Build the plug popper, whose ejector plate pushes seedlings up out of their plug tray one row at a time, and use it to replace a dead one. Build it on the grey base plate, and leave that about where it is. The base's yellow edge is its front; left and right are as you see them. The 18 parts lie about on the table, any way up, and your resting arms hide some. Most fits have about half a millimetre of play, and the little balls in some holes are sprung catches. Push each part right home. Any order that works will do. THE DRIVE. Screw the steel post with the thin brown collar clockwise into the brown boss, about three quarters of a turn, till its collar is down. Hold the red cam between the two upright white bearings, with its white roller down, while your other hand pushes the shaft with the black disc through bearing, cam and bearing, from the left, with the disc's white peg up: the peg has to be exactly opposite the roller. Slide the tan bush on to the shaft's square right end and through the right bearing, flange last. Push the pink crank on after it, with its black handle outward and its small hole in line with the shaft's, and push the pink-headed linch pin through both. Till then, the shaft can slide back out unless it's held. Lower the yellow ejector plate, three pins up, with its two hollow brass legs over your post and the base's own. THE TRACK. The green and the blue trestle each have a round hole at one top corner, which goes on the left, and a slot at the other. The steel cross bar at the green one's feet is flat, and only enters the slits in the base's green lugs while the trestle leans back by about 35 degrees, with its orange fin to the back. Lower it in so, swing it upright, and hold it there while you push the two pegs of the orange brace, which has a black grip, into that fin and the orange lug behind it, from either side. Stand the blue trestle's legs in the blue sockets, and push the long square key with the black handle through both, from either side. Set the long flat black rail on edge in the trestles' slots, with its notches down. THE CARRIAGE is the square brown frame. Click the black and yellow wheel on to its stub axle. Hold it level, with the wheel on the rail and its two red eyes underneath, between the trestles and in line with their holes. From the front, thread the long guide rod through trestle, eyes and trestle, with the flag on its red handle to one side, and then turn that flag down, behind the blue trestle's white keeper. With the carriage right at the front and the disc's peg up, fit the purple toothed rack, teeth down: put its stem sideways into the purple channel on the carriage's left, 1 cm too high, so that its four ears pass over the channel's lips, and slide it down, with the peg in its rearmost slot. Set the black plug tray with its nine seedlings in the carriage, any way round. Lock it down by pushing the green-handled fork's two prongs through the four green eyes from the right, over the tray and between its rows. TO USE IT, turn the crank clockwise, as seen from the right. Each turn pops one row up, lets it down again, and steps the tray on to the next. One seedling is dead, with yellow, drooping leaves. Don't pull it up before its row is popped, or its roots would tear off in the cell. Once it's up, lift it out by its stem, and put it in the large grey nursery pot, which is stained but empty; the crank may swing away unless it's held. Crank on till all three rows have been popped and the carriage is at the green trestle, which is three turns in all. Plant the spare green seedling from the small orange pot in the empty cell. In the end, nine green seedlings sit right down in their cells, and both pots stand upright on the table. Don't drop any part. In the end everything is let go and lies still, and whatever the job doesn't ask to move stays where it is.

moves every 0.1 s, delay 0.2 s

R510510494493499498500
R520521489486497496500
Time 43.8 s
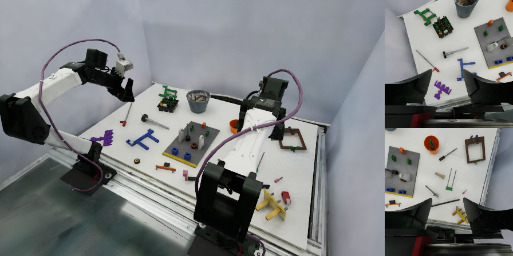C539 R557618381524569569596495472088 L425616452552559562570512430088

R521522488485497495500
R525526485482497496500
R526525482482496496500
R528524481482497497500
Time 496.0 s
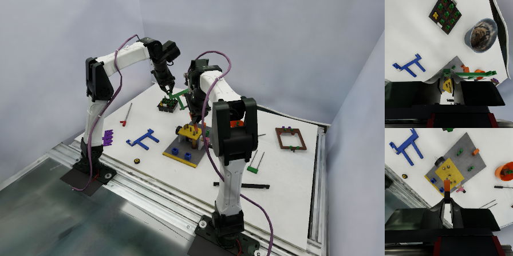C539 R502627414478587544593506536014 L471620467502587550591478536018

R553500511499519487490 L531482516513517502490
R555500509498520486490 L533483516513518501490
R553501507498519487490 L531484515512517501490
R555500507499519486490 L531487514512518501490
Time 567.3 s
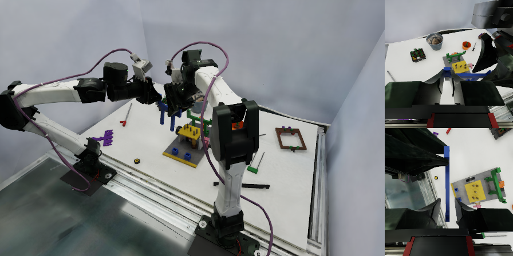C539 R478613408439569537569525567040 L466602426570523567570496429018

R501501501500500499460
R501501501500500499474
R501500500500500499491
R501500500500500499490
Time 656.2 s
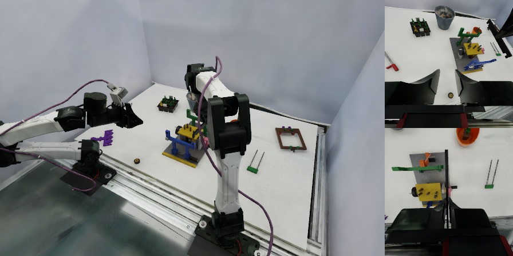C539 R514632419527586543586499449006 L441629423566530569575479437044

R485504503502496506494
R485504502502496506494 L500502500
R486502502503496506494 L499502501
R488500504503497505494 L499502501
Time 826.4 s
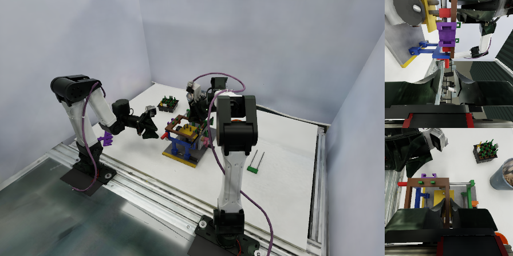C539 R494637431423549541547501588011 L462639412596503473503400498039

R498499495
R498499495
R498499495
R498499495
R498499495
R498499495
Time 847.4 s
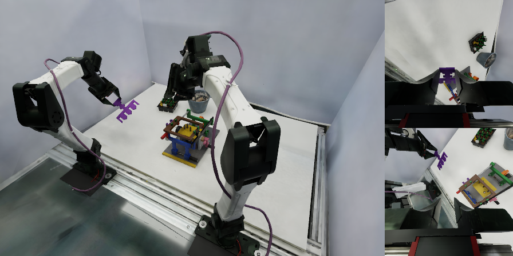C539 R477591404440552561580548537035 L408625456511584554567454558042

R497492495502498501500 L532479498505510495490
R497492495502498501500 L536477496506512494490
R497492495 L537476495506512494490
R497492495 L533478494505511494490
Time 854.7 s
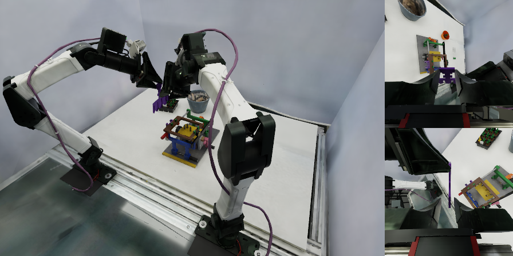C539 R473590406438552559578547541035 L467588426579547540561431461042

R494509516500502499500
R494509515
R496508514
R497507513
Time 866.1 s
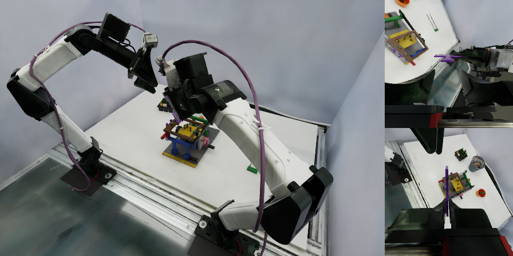C539 R487591382458547577579478557006 L470577396586550486529432433071

L515504505500496499500
L513503505500496499500
L513505505500496500500
L513507505500496500500
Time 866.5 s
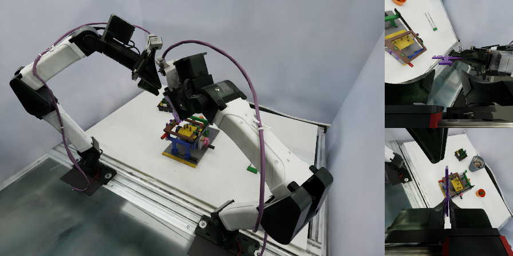C539 R487591382458547577579478557006 L473578395585550485528432432071

L512508504500496500500
L511509504500496501500
L511511504499497501500
L510511503499497502500
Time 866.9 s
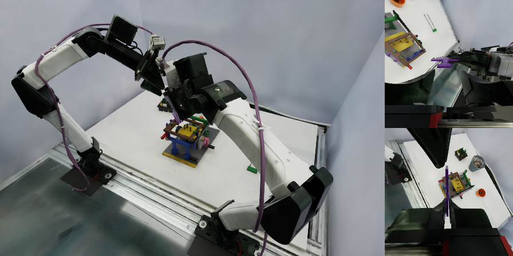C539 R487591382458548577579478557006 L475578394585550485528432432071

L509511504499497502500
L507508504499497501500
L505507505500496501500
L505506505500496500500
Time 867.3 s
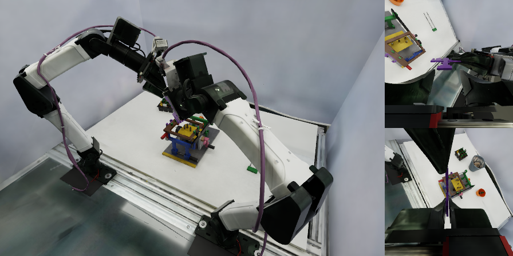C539 R487591382458548577579478557006 L477580394585551484528432432071

L504506505500496501500
L504505505499497500500
L503504505499497500500
L503504505499497500500
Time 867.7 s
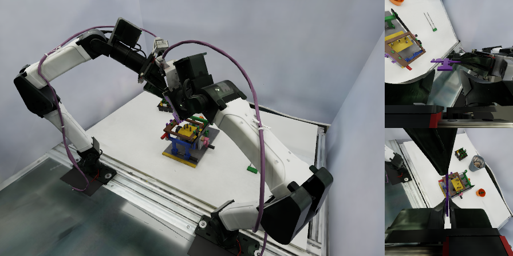C539 R487591382458548577579478557006 L477580394585551485528432432071

L503504504499497500500
L503504504499497500500
L503504504499497500500
L503504505499497500500
L503504505499497500500
L502504504
L502502503
L502502503
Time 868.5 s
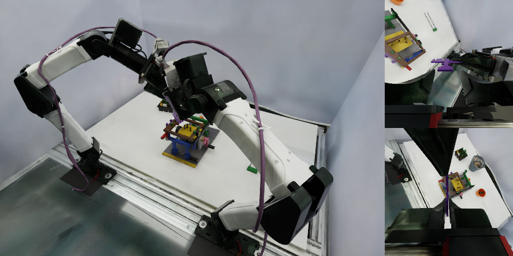C539 R487591382458548577579478557006 L478581394585551485529432433071

L501502503
L501502503
L501502503
L501502503
L501502503
L501501503
L501499502
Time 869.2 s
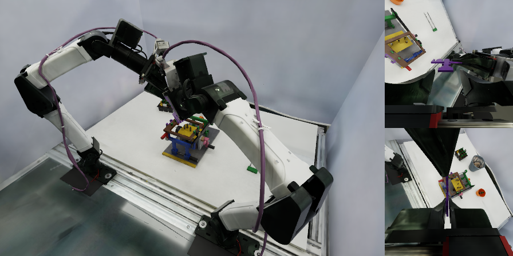C539 R487591382458548577579478557006 L478581394585551485529432433071

L500499503
L500500503
L500500503
L500500502
L500500502
L500500503
L500500503
L500500502
L500499502
hold
L500499502
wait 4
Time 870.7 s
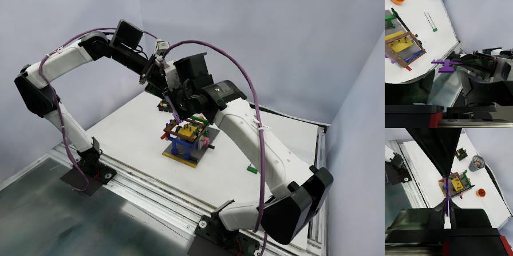C539 R487591382458548577579478557006 L478582394585551485530431434071

hold
hold
hold
hold
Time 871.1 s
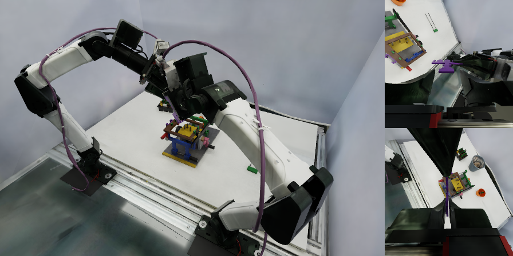C539 R487591382458548577579478557006 L479581395585551486530432434071

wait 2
L499500500500500500460
L499500500500500500460
L499500500500500500460
L499500499500500500460
L499499499500500500460
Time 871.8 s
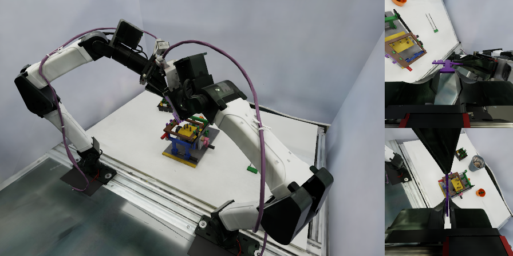C539 R487591382458548577579478557006 L479582395585551487530432433042

L499499499500500500460
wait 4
R500500500500500500520
R500500500500500500520
R500500500500500500518
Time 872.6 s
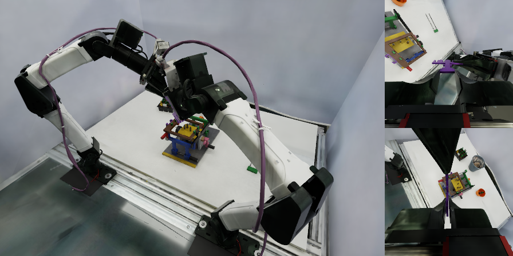C539 R487591382458548577579478557006 L479582395585551487530432433042

hold
hold
hold
hold
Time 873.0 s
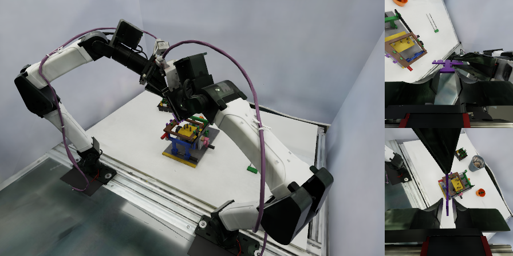C539 R487591382458548577579478557025 L478582395585551487531432433042

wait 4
R497495502498501500500
R495490503497501499500
R495485501495501498500 L493507497501503504490
R496484496494501497500 L486515495503506508490
R504476481496500501519 L485501502510509507490
R512468469498499504519 L486483510517513503490
R517472467499500510514 L489477518522515501490
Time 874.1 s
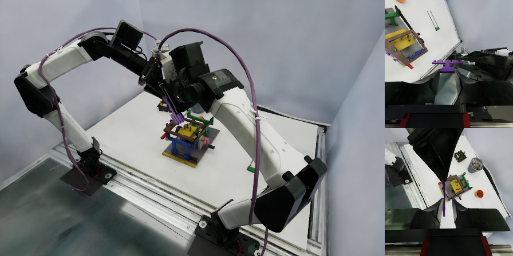C539 R485586384458548577579478557027 L476583394583555486533434433042

R518480467499501515500 L492487525525516502490
R521511477495504516500 L489508525524517506490
R520533491493507517500 L489520523523518508490
R511536501492506513500 L492522517517515508490
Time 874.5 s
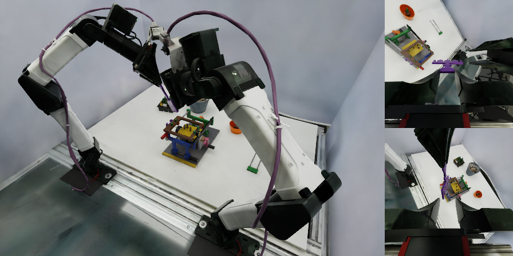C539 R490575376455540580582483555044 L473574399583554489523449417042

R504535505494505514500 L493520515515514507490
R501529506496504515500 L495516515515514505490
R506536506496506515500 L495516517515514505490
R510537505496507514500 L495520518515514505490
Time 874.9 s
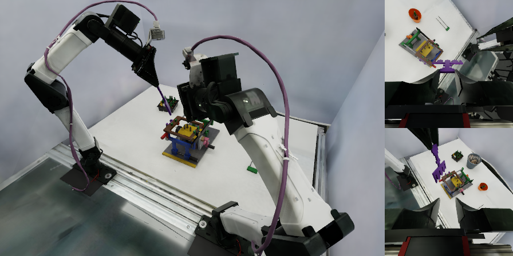C539 R497586374458539582588495547044 L470578404579561490515465407042

R508533504498507515500 L495523518514514506490
R507535505498506515500 L495526517513515507490
R503526505498504512500 L497525513509512507490
R506524507501506511500 L497527513508513507490
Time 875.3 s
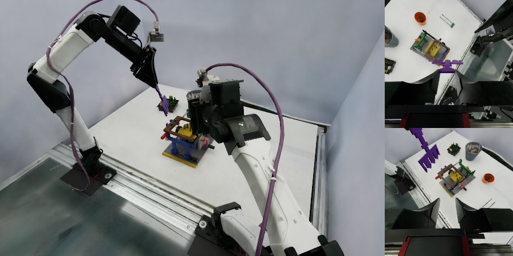C539 R503600375463538585593506537044 L468581409576564492506480402042

R509525510502507511500 L498528515509514507490
R515532511503510511500 L497529517510515508490
R513532520502511510500 L497532518511516508490
R507525528504510509500 L497534518511518508490
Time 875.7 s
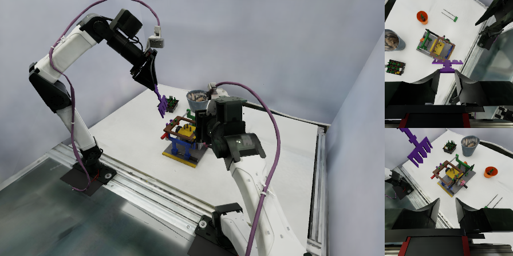C539 R507610377469536588595513529044 L466585413573568492497491400042

R502518532505509507500 L496534517510517508490
R494524529500505505500 L498532517509517507490
R486527523496501503500 L499532516508517507490
R477530519493497502500 L500534516508517507490
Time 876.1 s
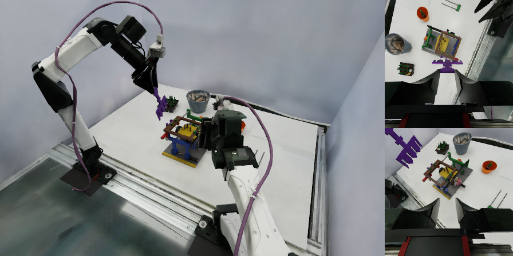C539 R511620383475533591596518519044 L464591418569572492484503401042

R479527514493497502500 L501531513505514506490
R487519508495499501500 L503537514505515506490
R494510503 L505543518505515506490
R497502501500500501500 L506542518504514506490
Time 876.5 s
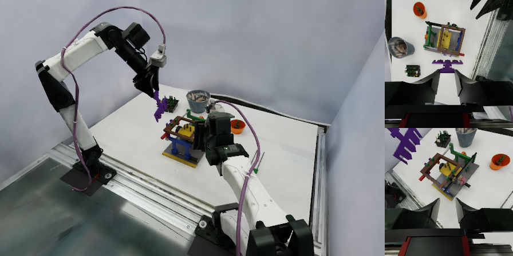C539 R505630388473540588596520521044 L463598422564576490472511405042

R497502500 L507547516501512507490
R497504499 L508549513498510508490
R497504499 L506552510496509509490
R497504499 L505542508496506508490
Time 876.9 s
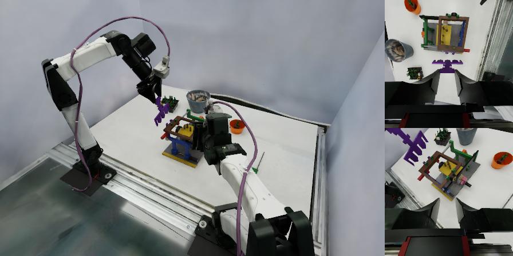C539 R504630389473540588596520521044 L464608426558580487462513409042

R497505499 L505539504496505508490
R497505499 L505534500496504507490
R497504499 L505534497495503508490
R497505499 L504533496495503508490
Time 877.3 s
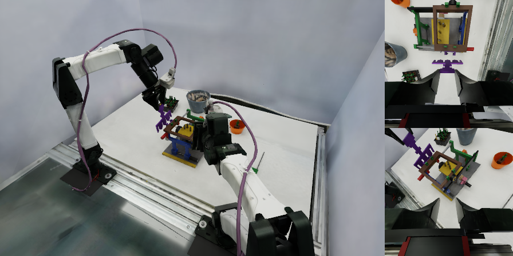C539 R504630389473540588596520521044 L466618428552583482457508410042

R497505499 L507525495496503507490
R497505499 L507518494497502506490
R497505499 L507512494498502505490
R497505499 L507509494498501504490
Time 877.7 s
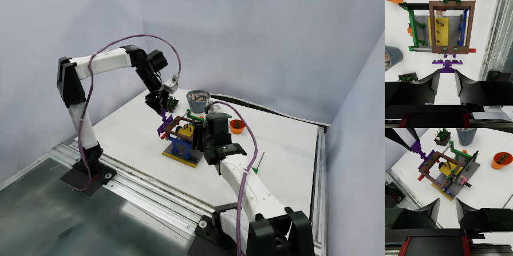C539 R504630389473540588596520521044 L468624428549585479455505411042

R498505499 L506507496499501503490
R499504499 L503509497498500504490
R499503499 L500513498498500505490
R499502500 L498514498497500505490
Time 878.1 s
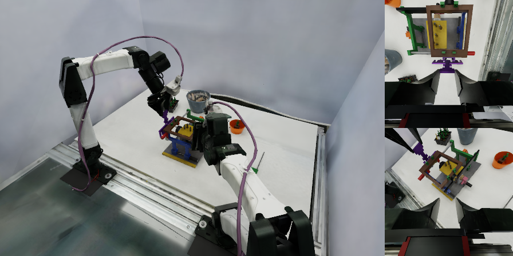C539 R504631388472540587596520521044 L470624426548585479453504412042

R499502500 L498513498497500505490
R499502500 L497513498497500505490
L497513497497500505490
L497513497497501505490
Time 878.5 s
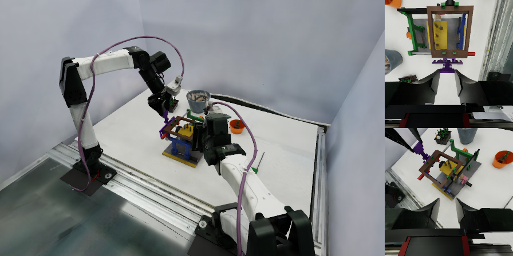C539 R504631388472540587596521521044 L470624426549585479454505412042

L497513497497501505490
L497513497497501505490
L497513497497501506490
L497513497497501505490
L497512497497500505490
L496509497498500504490
L496509497498500504490
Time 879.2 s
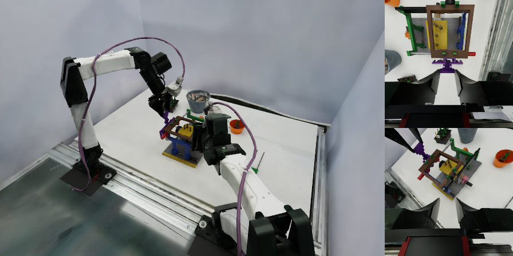C539 R504632388472541587596521521044 L470625426548585478454503411042

L496509497498500504490
L496509497498501504490
L496509497498501504490
L496509497498501504490
L496509497498500504490
L496509497498500504490
L496509497498500504490
L496508497498500504490
L496508497498501504490
L497508497498501504490
L496506497498500503490
L496505497498500503490
L496504497498500503490
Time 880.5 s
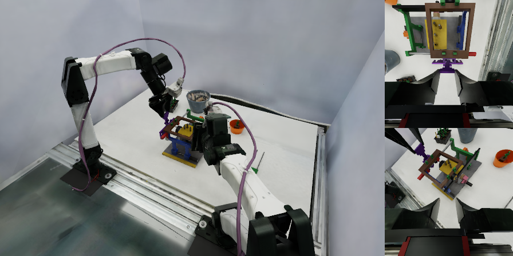C539 R504632388472541587596521521044 L471626426547586478453502412042

L496504497
L496504497
L496504497
L496504497
L496504497
L496504497
L496504497
L496504497
L497503498
L498501498
L499501499
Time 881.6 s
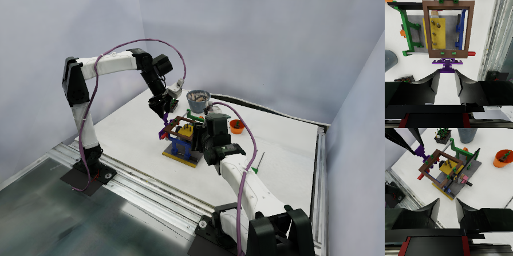C539 R504632388472541587596521521044 L470627426545586477453500412042

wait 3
L501501499
L503501498
L505502496
L506501496
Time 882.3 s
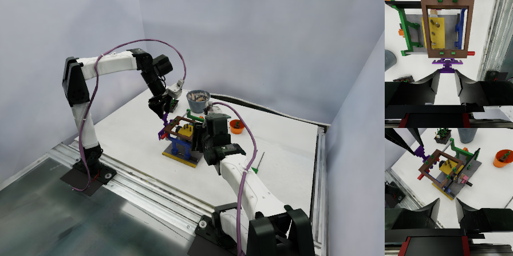C539 R504632388472541587596521521044 L470628425544586476453500412042

L505500498
L503500500
L503500502
L503499502
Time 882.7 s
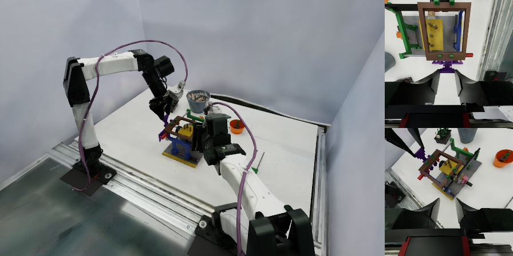C539 R504632388472541587596521521044 L470628424543587475452499412042

L503499502
L503499502
L503499502
L503499502
L503499502
L502499502
L502500502
hold
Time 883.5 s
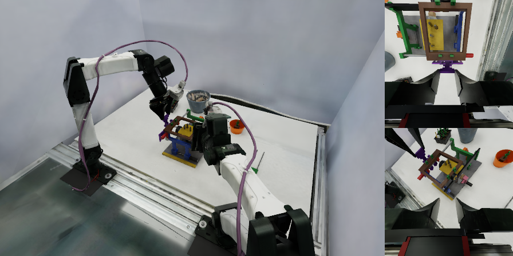C539 R504632388472541587596521521044 L471628424544587476453499412042

hold
L501500500
L502500499
L502500499
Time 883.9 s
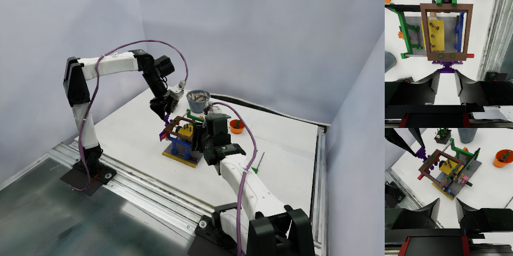C539 R504632388472541587596521521044 L471628424544586476453500412042

L502500499
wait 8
L501499500
L502499500
L502499500
L502499500
L501498500
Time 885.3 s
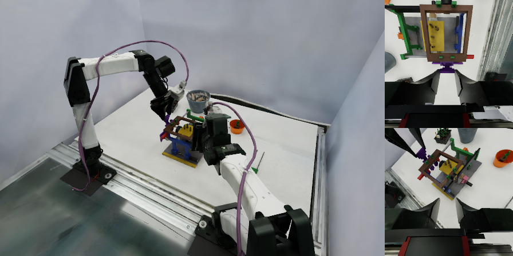C539 R504632388472541587596521521044 L472628424544587476453499412042

L501498500
L501498501
L501497501
L500498501
L500497501
L500497501
L500497501
L500498501
L500498501
L500498501
L500498501
L500498501
L501498501
L500498501
L501498501
L500498500
L500498501
L500498501
L500498501
L501498500
L500498500
L500498500
L500498501
L500498501
L501498501
L501498500
L501498500
L500498501
L500498500
L500498501
L500498500
L500498500
L501498500
L500498501
L500498501
L500498501
L501498500
L501498500
L501498500
L500498501
L500498500
L500498500
L500498501
L500498501
L500498501
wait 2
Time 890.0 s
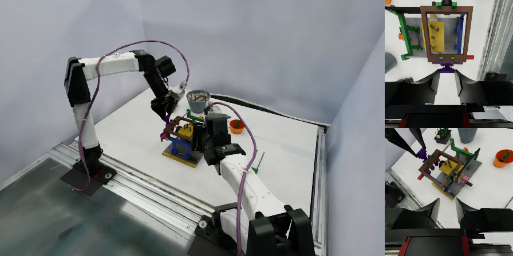C539 R504632388472541587596521521044 L472628424544587476453500412042

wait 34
L500501500
L500502501
L500502501
hold
hold
hold
hold
hold
hold
hold
hold
hold
hold
hold
hold
L502501498
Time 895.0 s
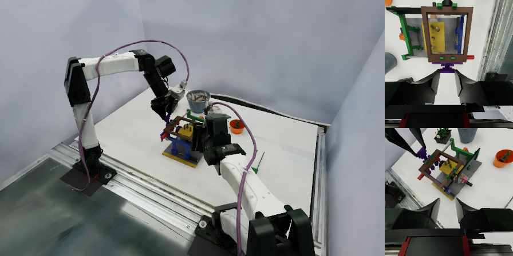C539 R504632388472541587596521521044 L472628424544586476453500412042

L504500497
L505500496
L505500497
L506500496
L507499496
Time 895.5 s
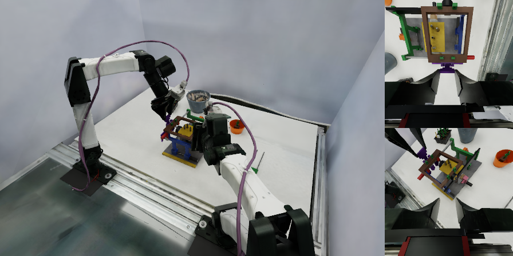C539 R504632388472541587596521521044 L473628424544586476453500412042

L507499496
L507498496
L506498497
L505498498
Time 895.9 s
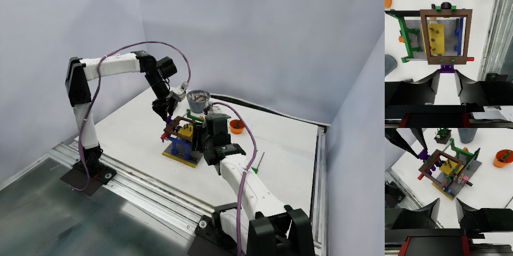C539 R504632388472541587596521521044 L474629423544586476452500412042

L504498499
L503498499
L503498499
L503497499
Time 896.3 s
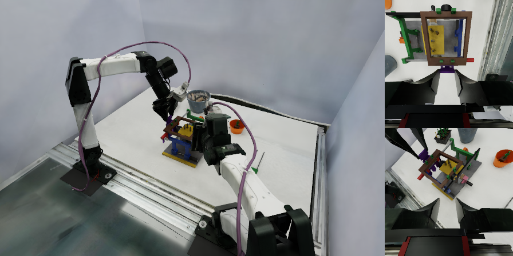C539 R504632388472541587596521521044 L474629422544586476452500412042

L502496500
L501495500
L501495500
L501495500
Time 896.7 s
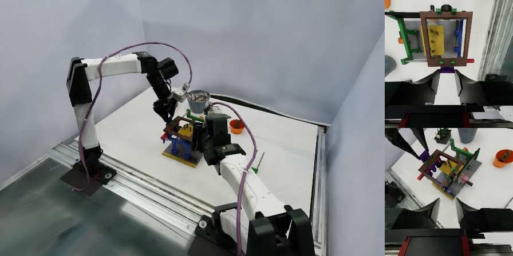C539 R504632388472541587596521521044 L475629422544587476453499412042

L501495500
L501495500
L501495500
L501496500
L501498499
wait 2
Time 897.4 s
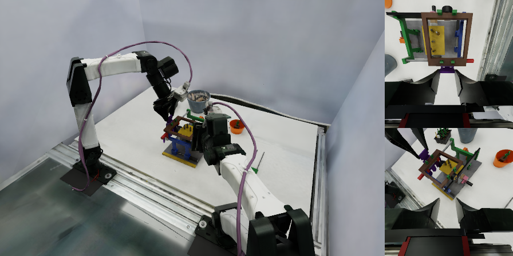C539 R504632388472541587596521521044 L475628422544587476454500411042

hold
L501501500
L502502501501500499490
L502504501
L502506501
L501508501
L499510500500500500490
L499508500
L499505500
L499504500
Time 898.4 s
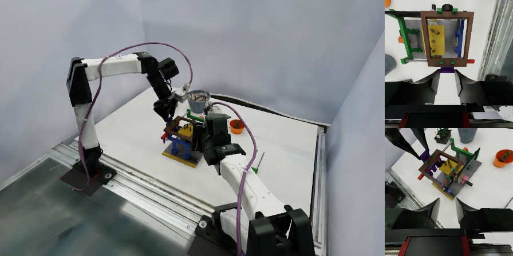C539 R504632388472541587596521521044 L475630422544587477454500411042

L499504500
L499504500
L499503500
hold
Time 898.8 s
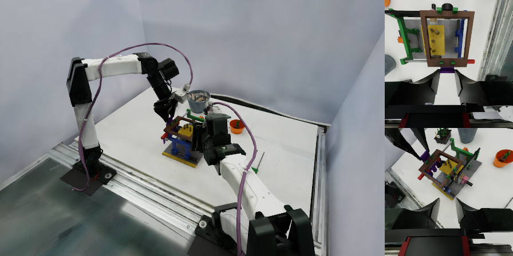C539 R504632388472541587596521521044 L475631422544587477454499411042

hold
hold
hold
hold
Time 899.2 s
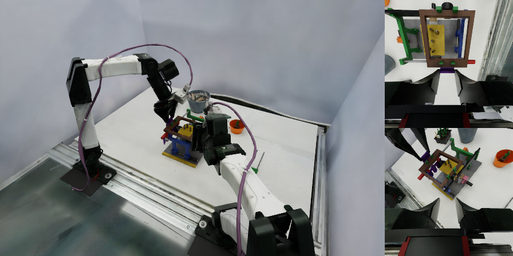C539 R504632388472541587596521521044 L475631422544587477454500411042

hold
L499500500499500500520
L499500499499500500520
L500500499499500500519
hold
